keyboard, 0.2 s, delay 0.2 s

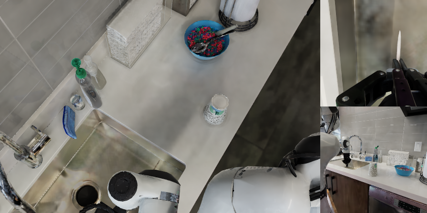R -84 1072 111, 0 100 0, -85 0 53, 4. Camera 1062, 0 92 39, 100 0 0

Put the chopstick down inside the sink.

> f27 x4
